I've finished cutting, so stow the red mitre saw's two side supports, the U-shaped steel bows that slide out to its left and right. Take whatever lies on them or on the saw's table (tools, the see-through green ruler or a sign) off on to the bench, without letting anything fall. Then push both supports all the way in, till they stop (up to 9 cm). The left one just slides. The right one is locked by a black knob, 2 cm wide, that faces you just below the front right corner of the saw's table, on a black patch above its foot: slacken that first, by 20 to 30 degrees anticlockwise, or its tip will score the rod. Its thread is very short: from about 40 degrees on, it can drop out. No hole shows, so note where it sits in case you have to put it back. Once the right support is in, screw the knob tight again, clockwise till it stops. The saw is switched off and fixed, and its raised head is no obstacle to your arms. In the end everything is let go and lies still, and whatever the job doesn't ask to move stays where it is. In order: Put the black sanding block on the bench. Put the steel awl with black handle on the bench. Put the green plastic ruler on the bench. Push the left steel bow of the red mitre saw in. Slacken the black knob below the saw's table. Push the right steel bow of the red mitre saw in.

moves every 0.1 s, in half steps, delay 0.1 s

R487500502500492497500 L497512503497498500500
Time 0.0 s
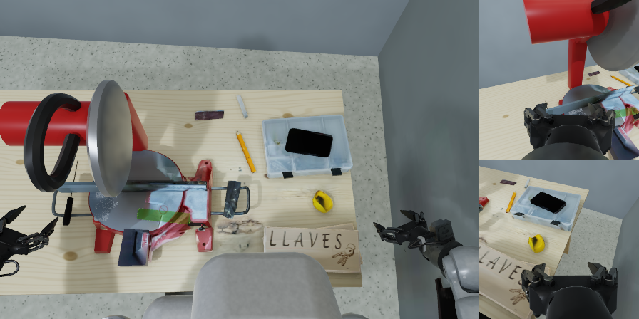C570 R610786312477581553591500541090e626698183 L384747306527557578594500467089e391718166

R478500504501486496500 L496522504494496500500
R447502509501468490500 L491550510487490502487e479456506
R426504512500456484500e532458555 L487574515480486504487e468444515
R400502516502442483492e540458575 L490600515473484503477
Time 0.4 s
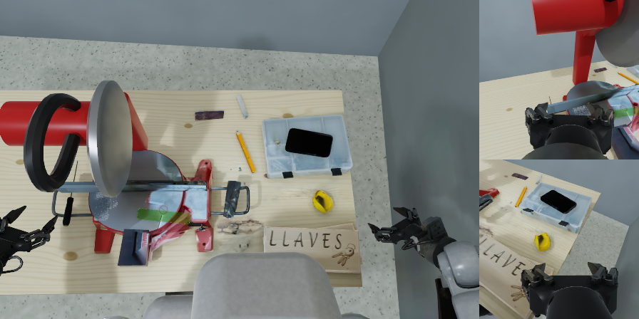C570 R601786314472582550581492558090e629696189 L381756309520563575597499475080e387714169

R390510512500434479492 L487610518472480502483
R383508517500432479491 L490606520473480503478e441452557
R379504519502432480495 L487600518475482504485e438438568
R379502521503430479494 L488588511476486503483
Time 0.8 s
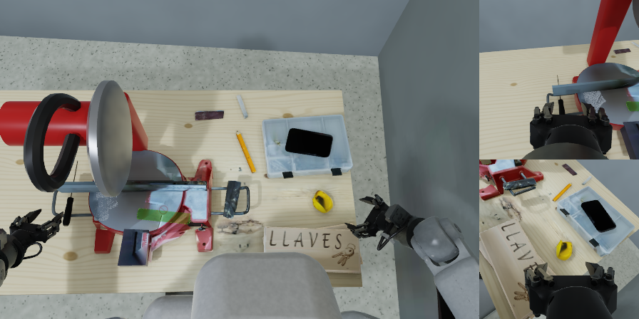C570 R580788317466587535544481588079e637694208 L378777313507577564600499490055e377707179

R378504520503430479500 L488578508480488501488
R377502522502432480494 L488560508485490502488
R376502519502432480500 L490548505487492502492e472472550
R378502523503430481494 L493532502492494501493e480470538
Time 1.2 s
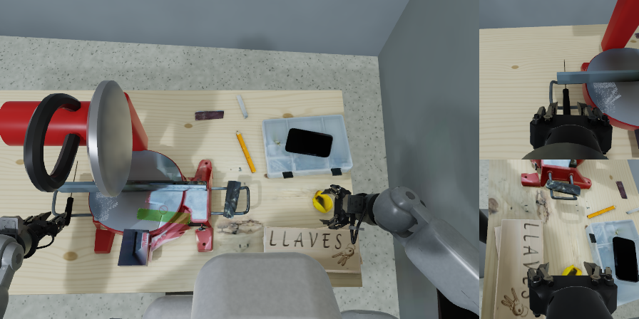C570 R558789319469593519493478597073e640700236 L376790315502583555600499498042e370702190

R377500524503430481500 L494520500494496500500
R378498526504432480494 L496510502
R374498525504430480495 L499504501
R375500523503430481494
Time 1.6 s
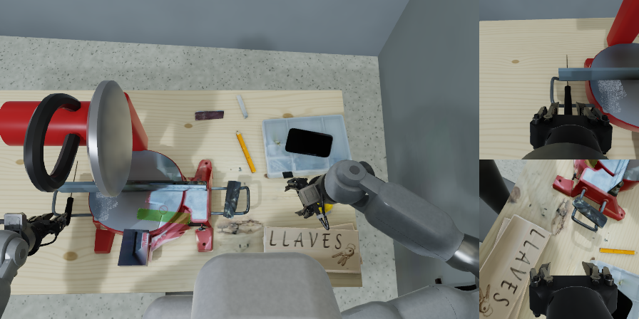C570 R537790323477597507445482581066e631706269 L375792315501585553600499500039e368699194

R377500522503430479500 Le496484507
R385500521503436479494 Le496484507
R388498518503438481500e373450628
R405500517503448484495e383434599
